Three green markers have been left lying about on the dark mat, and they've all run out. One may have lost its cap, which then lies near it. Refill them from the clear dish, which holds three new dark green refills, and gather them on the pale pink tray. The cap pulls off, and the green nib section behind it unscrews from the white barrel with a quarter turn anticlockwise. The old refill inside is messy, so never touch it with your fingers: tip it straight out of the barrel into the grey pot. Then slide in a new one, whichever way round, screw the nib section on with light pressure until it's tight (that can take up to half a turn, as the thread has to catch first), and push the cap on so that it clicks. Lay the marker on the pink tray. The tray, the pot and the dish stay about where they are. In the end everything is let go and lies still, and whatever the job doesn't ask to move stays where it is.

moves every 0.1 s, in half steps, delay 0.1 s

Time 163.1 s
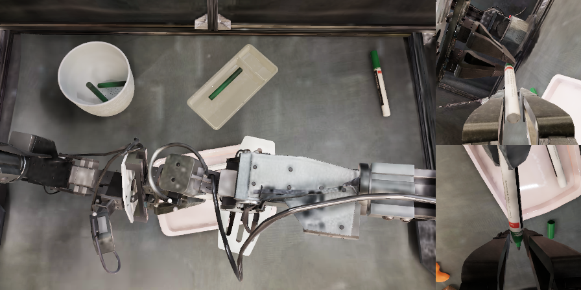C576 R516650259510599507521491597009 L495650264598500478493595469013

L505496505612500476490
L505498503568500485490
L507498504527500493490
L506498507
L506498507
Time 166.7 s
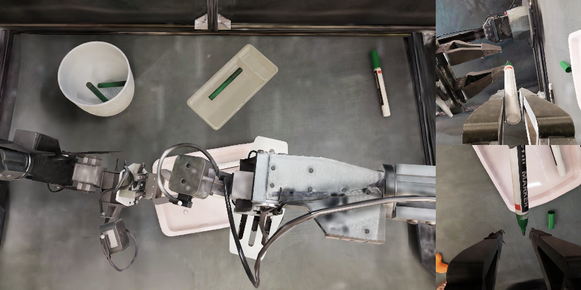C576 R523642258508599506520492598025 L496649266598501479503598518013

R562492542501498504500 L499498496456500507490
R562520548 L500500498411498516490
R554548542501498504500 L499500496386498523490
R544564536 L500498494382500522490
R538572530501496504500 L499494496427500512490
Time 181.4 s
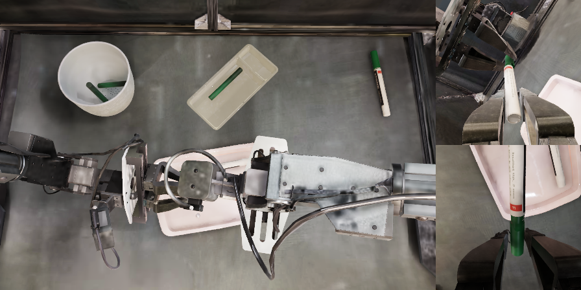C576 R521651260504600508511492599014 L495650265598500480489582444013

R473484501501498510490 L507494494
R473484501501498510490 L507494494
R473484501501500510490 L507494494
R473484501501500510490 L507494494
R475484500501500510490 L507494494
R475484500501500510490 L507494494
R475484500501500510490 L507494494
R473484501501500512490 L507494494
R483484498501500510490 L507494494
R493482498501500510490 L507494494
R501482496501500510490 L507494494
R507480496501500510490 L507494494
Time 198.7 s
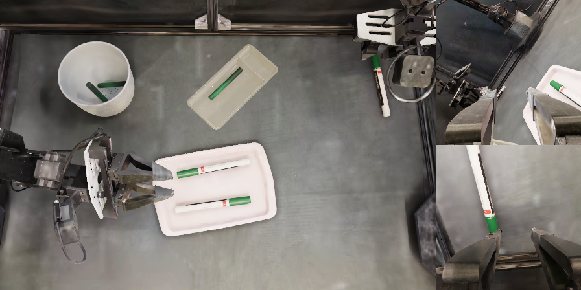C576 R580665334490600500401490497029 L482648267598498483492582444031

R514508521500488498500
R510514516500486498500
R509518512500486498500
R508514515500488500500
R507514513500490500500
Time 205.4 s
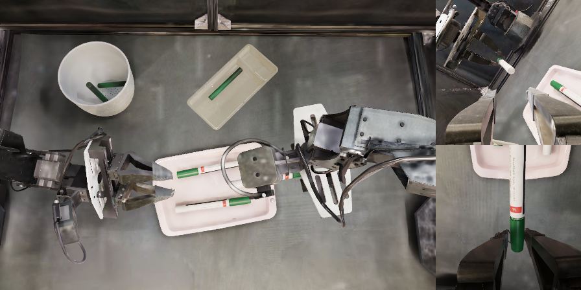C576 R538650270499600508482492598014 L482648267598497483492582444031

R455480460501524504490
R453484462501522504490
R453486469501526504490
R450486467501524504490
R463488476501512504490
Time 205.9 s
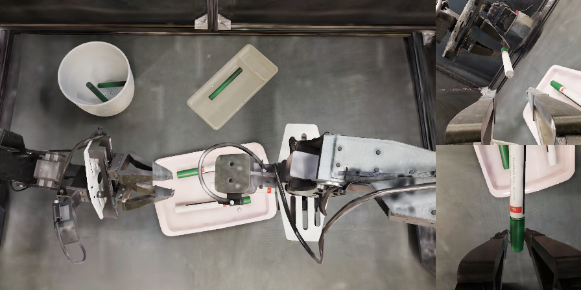C576 R530648261501600508506492600014 L482648267598497483492582444031

R466492486501506504490
R464496495501504506490
R462498495
R464496495
R466494496501502504490
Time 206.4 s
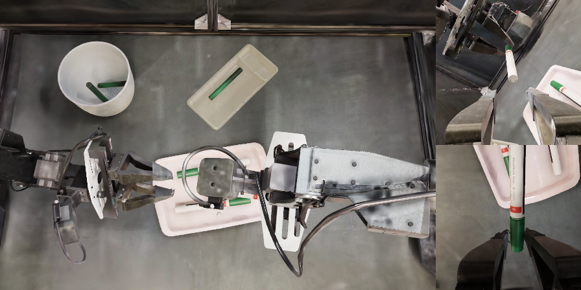C576 R525649261502600508509492599014 L482648267598497483492582444031

R468494496
R470496495
R470494495501500506490
R476492494
R480490495
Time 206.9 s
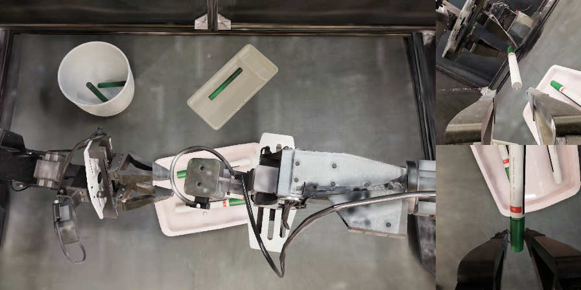C576 R522650260502600508511492599014 L482648267598497483492582444031

R484490496
R485490498
R489492499
R493496498
R497496497
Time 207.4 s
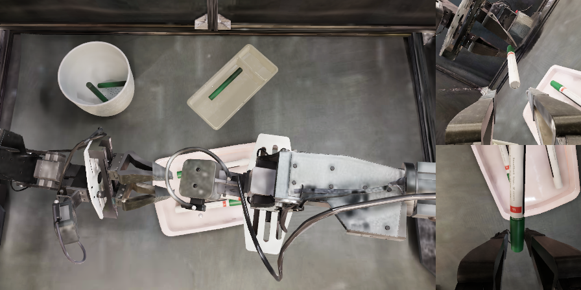C576 R520649260500600509510491599014 L482648267598497483492582444031

R498498499
hold
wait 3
L521504493
L535508485500504498500
L544508479500506498500
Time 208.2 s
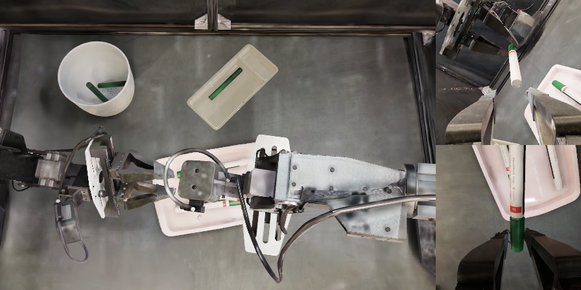C576 R520648260500600509510491599014 L485648267598497483493583444031

L529508484
L526506489
L525504494
L527504491
L523504492
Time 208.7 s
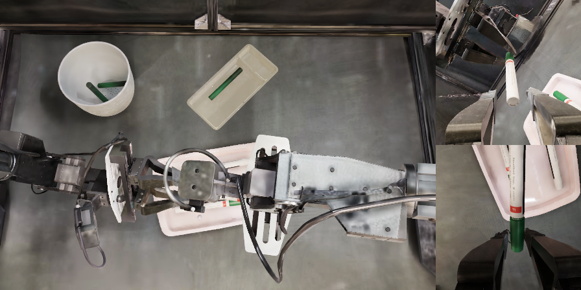C576 R520648260500600509510491599014 L491649265598496481493583444031

L521504493
L519502493
L519502495
L517504494
L513502495
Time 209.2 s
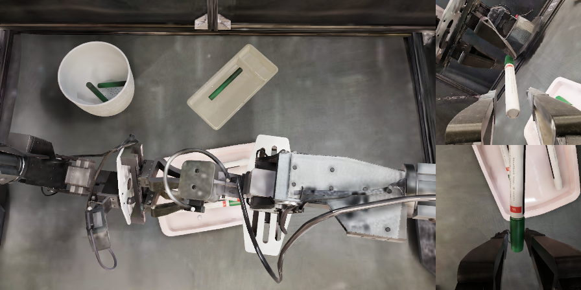C576 R520648260500600509510491599014 L495649264598496481493583444031

L509504494
L505502497
L503502497
L503502497
L503502495
L503502497
L501502496
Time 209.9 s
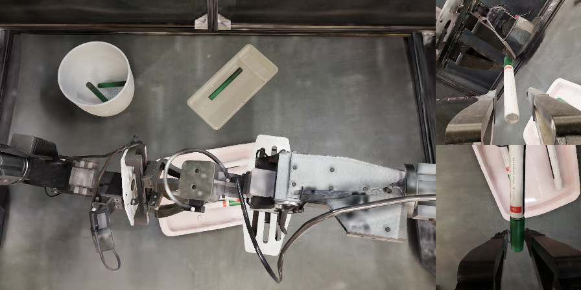C576 R520648260500600509510491599014 L495649264598496481492582444031

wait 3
L501498504
L502498508
L501498506
L500498506
L500498506
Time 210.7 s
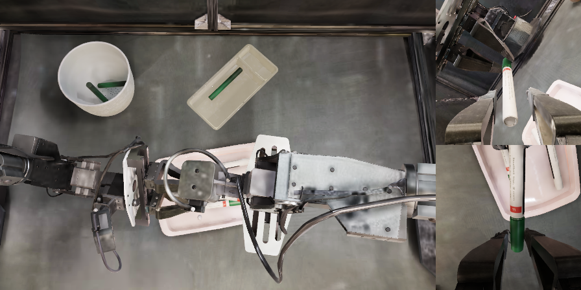C576 R520648260500600509510491599014 L496649264598496480492582444031

L500498508
L500498508
L500498506
L500498506500498500468
L499498502500500500468
L500498500500500500481
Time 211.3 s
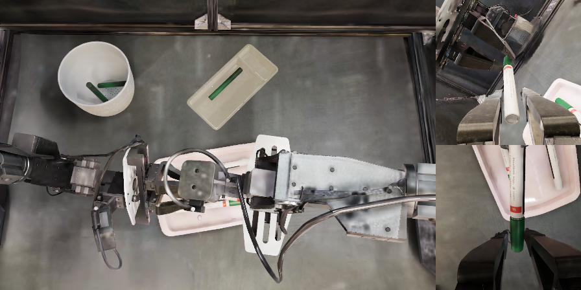C576 R520648260500600509510491599014 L496649264598497480492582444013

L499498502500500500488
L500498500500500500488
L500498502500500500488
R510500499
R522500499
R544502495
R562502493
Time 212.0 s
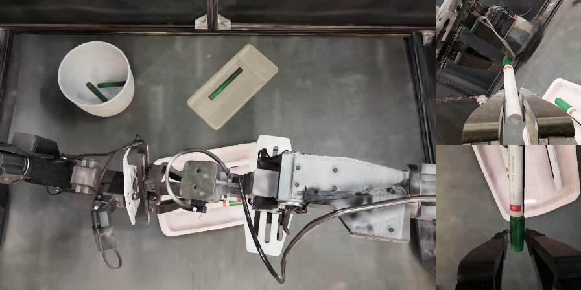C576 R524648259499600509510491599014 L496649265598497480491582444013

R570516501
R570530509500502498490
R562546526
R554558534
R547564538
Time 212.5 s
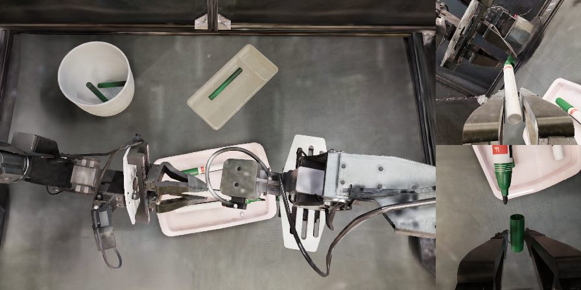C576 R534655262499600509511491599014 L496649265598497480491582444013

R541566539
R541568539
R542574537497502495490
R536576530497502495490
R534578522499502494490
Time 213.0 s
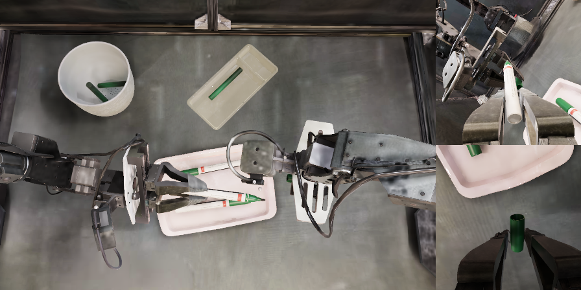C576 R541669272499600509513491599014 L496649265598497480491582444013

R523568511
R519558501
R516544498
R516536496
R516524496
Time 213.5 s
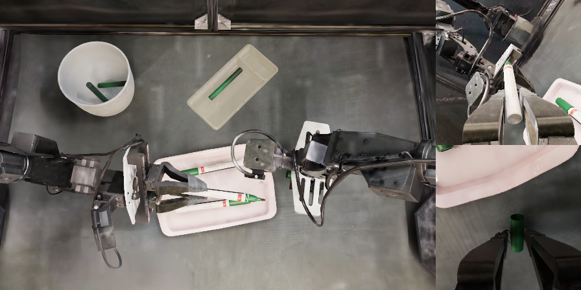C576 R542677273499600510513491599014 L496649265598497480491582444013

R516518496
R516512496497498497515
R516512496497498495514
R516512496499500494512
R516512496
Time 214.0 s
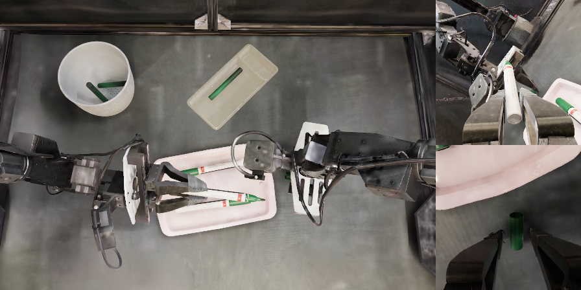C576 R543678273500600509512491599027 L496649265598497480491582444013

R512508497
R508506498
R506504499
R503474497
R503444495
R498446499
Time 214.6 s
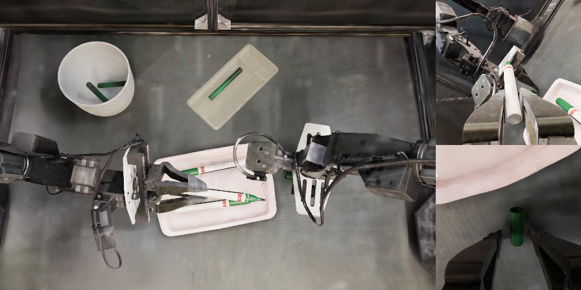C576 R545675273503600508512492599027 L496649265598497480492582444013

R483436498
R472428495501498504500
R476440494
R468440489
R459430486
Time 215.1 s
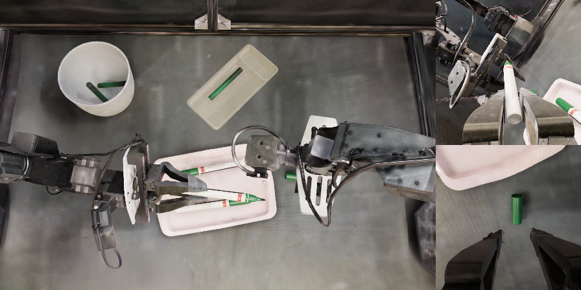C576 R542665272503600508512492599027 L496649265598497480492582444013

R466442486501498506500
R463438485501496506500
R459430486501498506500
R466442486
R465438484
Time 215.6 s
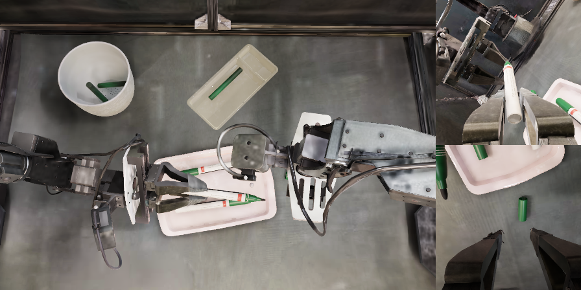C576 R536654269502600508511492599027 L496649265598497480492582444013

R459428484
R468442487
R456450480501496506500
R442452475
R451464479
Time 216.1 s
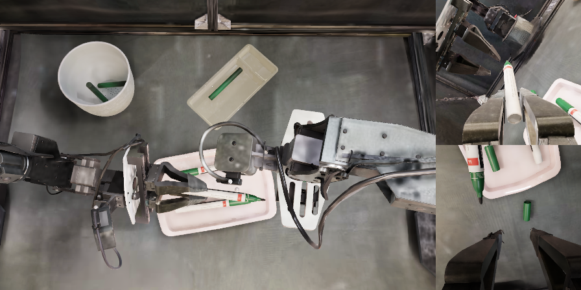C576 R529643266500600508511492599027 L496649265598497480492582444013

R451482477
R449496478
R447500476
R462498481
R474506488
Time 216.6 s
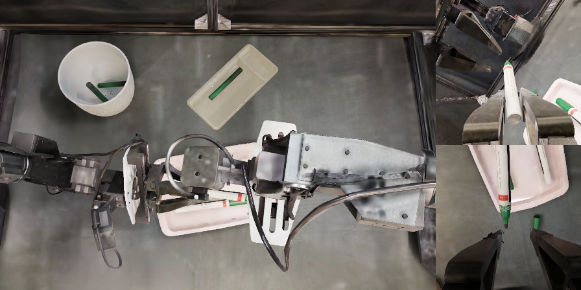C576 R520643262500600508510492599027 L496649265598497480492582444013

R482512492
R482514494
R486512493
R490512492
R492512494
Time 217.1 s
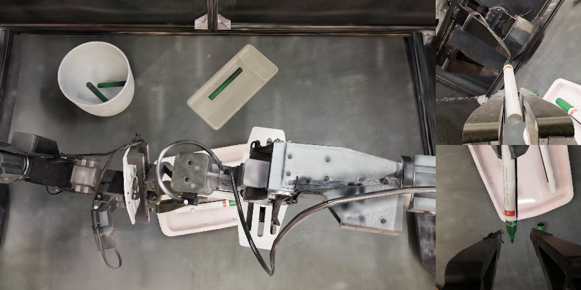C576 R518646261499600509510492599027 L496649265598497480492582444013

R492514494
R492514494
R494510491
R496502493
R499500494
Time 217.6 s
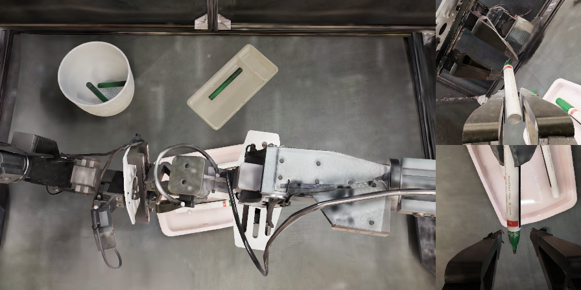C576 R517649261499600509510492599027 L496649265598497480492582444013

R499498494
R497498497
R497496495
R497496497
hold
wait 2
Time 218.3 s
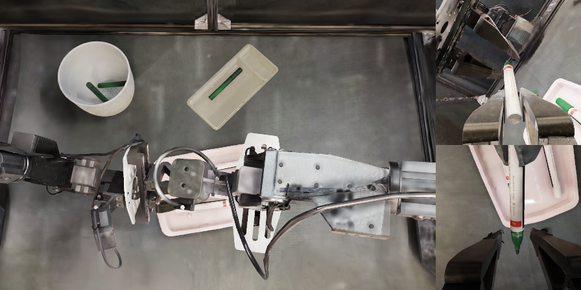C576 R517649260499600509510491599027 L496649265598497480492582444013

hold
R500498500500498500472
R500498500500498500472
R500498500500498500485
R500498500500498500492
R500498500500500500492
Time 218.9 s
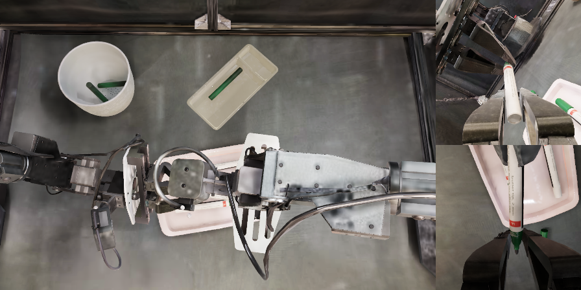C576 R517649260499600509510491599008 L496649264598496480491580441013

R498498500500500502492
R500498500 L500500500458500506490
R504498501 L500502500415500515490
R504498499 L500500500389500520490
R506498500 L500498500386500521490
R508498498 L500500500388502522490
R510498499 L500500498388502522490
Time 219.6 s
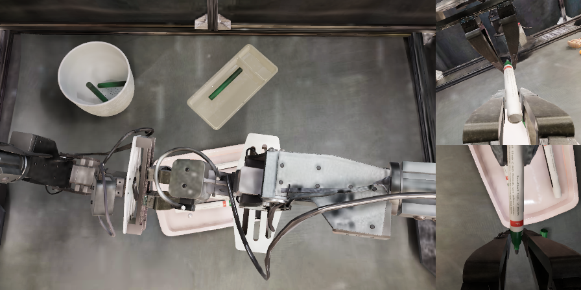C576 R517649260499600509509491599008 L496648263598495482483514402013

R510498498 L498502500388502522490
R512498499 L500502500388502522490
R512498499 L500502502390502522490
R510496499 L502500500390502522490
R508494500 L504500501389502520490
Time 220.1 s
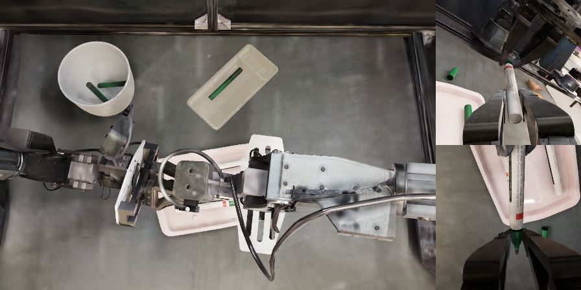C576 R518650260500600509509491599008 L495647262599496485487427433013

R508494500 L506500499391502519490
R506492500 L506500500435502512490
R506496500 L506502499476502504490
R504496501 L506504499
R502498501 L506502499
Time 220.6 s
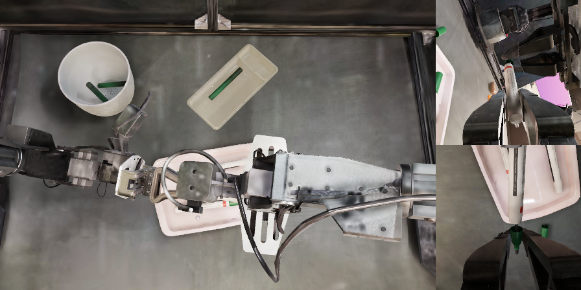C576 R519649260499600509509491599008 L495645263599498486494403476013

L506502499
L506504499
L506502499
L504500499
R500496502 L501502498
hold
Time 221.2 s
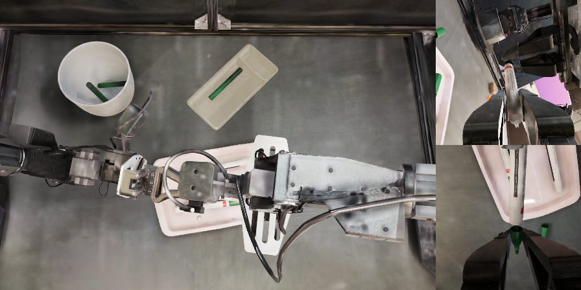C576 R520649260499600509509491599008 L495645263599497486493403475013

hold
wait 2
R510498499
R520498497
R534506489
R548514484
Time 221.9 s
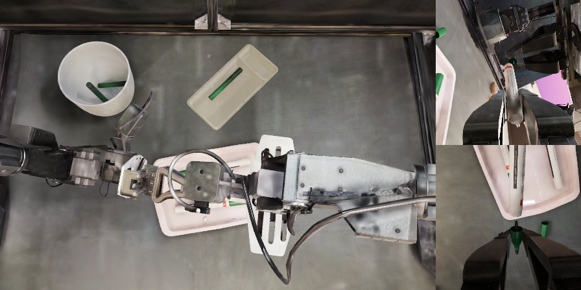C576 R524648259498600509509491599008 L495646263599498486494403474013

R543532466
R535546450
R519558437 L471496507504500499490
R513562437500500498492 L444496514508500498490
R508546459 L448494515508500498490
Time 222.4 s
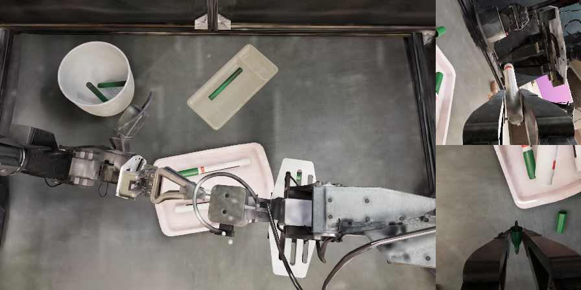C576 R528655250496600509511492599008 L492646263599498485493404472013

R508550459 L439492520508498498490
R509560454499502494492 L427492514510500498490
R509550463500500494492 L443492510508500498490
R508554459 L438494516506498499490
R508560457501502496492 L429494512508500500490
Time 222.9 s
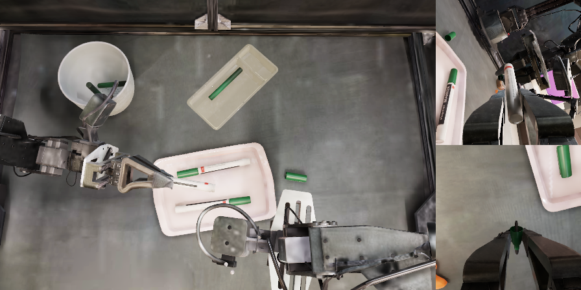C576 R528663241495600509512492599008 L479645267599497485492407465013

R509552463 L443494510506500499490
R509556471 L437494514508500498490
R510566475 L428496508510502499490
R510556483500500494492 L442496506
R512548489500500494492 L437496512506498499490
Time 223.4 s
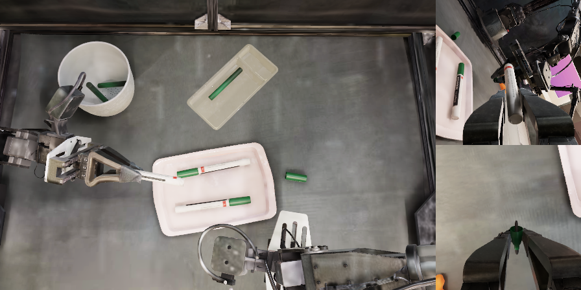C576 R528672235495600508512492599008 L467645271599497485491410458013

R511546493500502494492 L429496505506500499490
R511540495500500494492 L442496506
R512536497500500494492 L439496511506498500490
R512534497500498494492 L430496507508502500490
R510530499500500494492 L445498510
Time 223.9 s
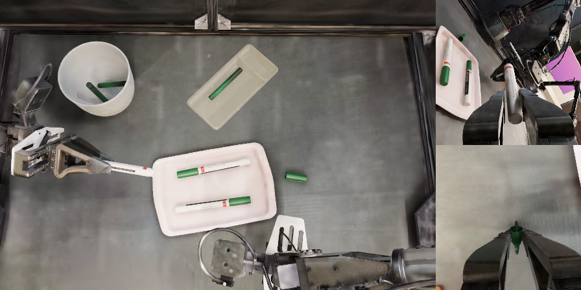C576 R528676235495600508513493599008 L455645274599498484490413452013

R512522499502500493492 L445498520504500499490
R512518499502500493492 L444496522506504499490
R514518497500498494492 L454496524
R512518497500498494518 L459496541508498498490
R512518499500498494518 L460496547510502498490
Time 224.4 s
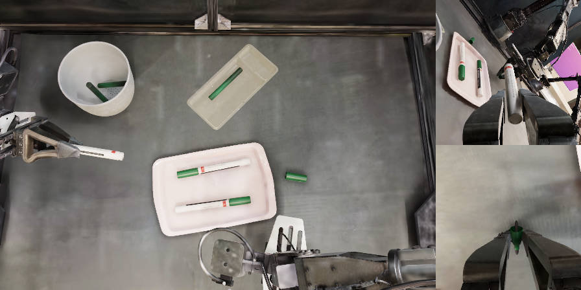C576 R528678235496600508513492599017 L444644281599498484490416446013

R510512498501498496515 L469496539
R504480507 L469496547506498499490
R498450515 L468496551506500499490
R493450514 L472498544
R481454538501494504492 L470498551504498499490
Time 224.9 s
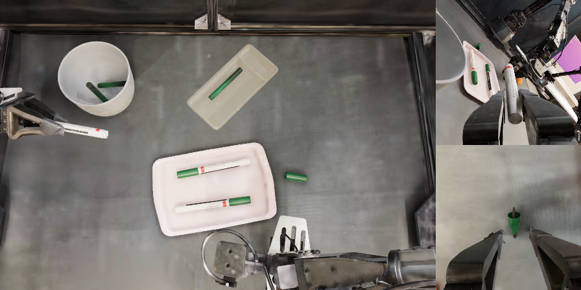C576 R531674236500600509510491599024 L438644292599498484489421440013

R472460563501486504491 L467498558506500499490
R474468554499492504494 L472500546
R474474560500492506500 L470498551504498499490
R473478567499488504500 L467498558506500499490
R476480553499492504500 L472498546
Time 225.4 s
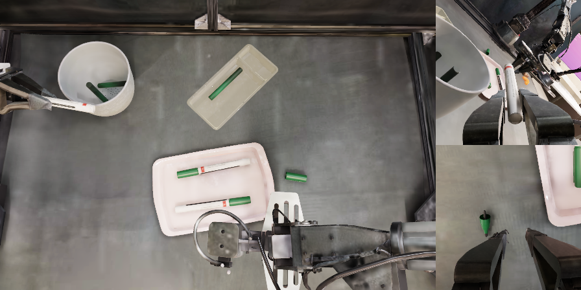C576 R528671247499600509499491600017 L432643302599499483488424436013

R476484562501494504500 L469498549505498497490
R474488568500488502500 L465498558508500498490
R477490555500490502500 L472498546
R479490563500492502500 L470498551506498499490
R476488570500486502500 L466496560506498499490
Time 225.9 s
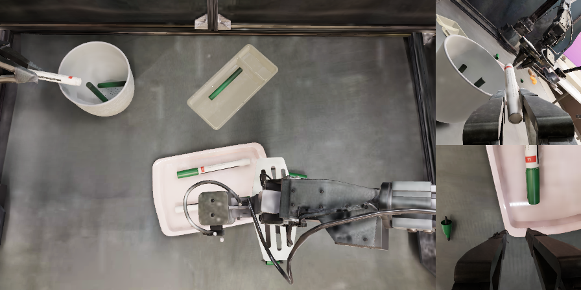C576 R525669259498600509491490599017 L426643312598499483487429431013

R479490555500490502500 L473498548
R479490563500490502500 L484498527
R476488570500484502500 L496500507
R481490556499490502500 L497500503
R479488565499490502500
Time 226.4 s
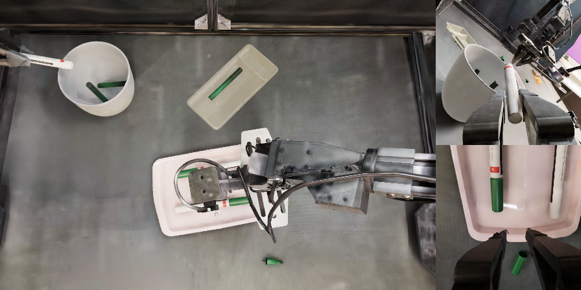C576 R521668273497600509478490597017 L423643318599499483487430430013

R477488572500484502500
R479488555500488502500 L497498503
R481488563500490502500
R477486572500484502500
R481488556500488502500
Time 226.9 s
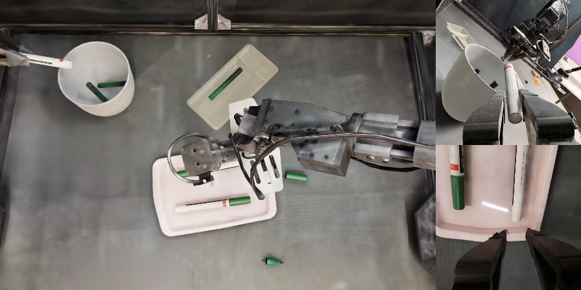C576 R518667285496600509465491593017 L423643318599498484487430430013

R482486566499488502500
R477486574500480502500
R481486556500486502500
R483484564501488504500
R477484574499482504500
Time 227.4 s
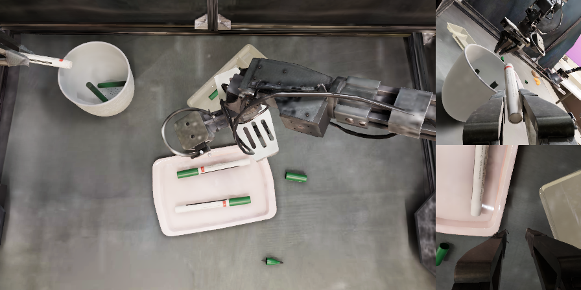C576 R515667296496600508454491588017 L423643318599498484487430430013

R482486558499486504500
R484484566500486502500
R479482571500480502500
R481482556501484504500
R484484560501486504500
